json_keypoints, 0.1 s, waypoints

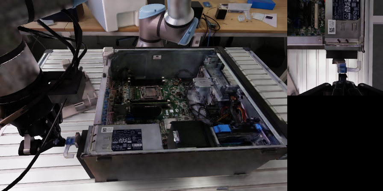R 590 -256 147, 0 1 -100, 100 0 0, 0. Camera 766 -94 464, -69 6 -72, 6 100 3
{"arm": {"points": [590.4, -256.4, 267.1, 580.5, -255.5, 147.1, 600.5, -255.6, 147.1]}}

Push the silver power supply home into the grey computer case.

{"arm": {"points": [589.9, -249.2, 268.4, 580.2, -249.3, 148.3, 600.2, -249.3, 148.4]}}
